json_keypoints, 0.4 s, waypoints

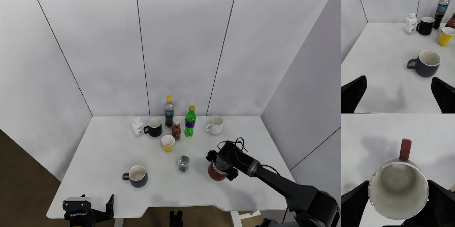R 253 -192 133, 25 -15 -96, -75 -65 -9, 87. L 112 308 196, 86 -2 -52, -3 -100 0, 100. Camera -96 57 845, 70 -3 -71, -3 -100 1
{"right": {"points": [222.9, -174.7, 247.8, 292.8, -157.2, 137.8, 212.2, -227.4, 127.8]}, "left": {"points": [8.9, 310.9, 258.0, 110.1, 248.5, 195.9, 113.1, 368.3, 195.9]}}

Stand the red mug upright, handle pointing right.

{"right": {"points": [251.0, -196.8, 227.5, 301.8, -211.3, 114.8, 240.4, -234.7, 109.4]}, "left": {"points": [8.9, 310.9, 258.0, 110.1, 248.4, 196.0, 113.1, 368.2, 196.0]}}
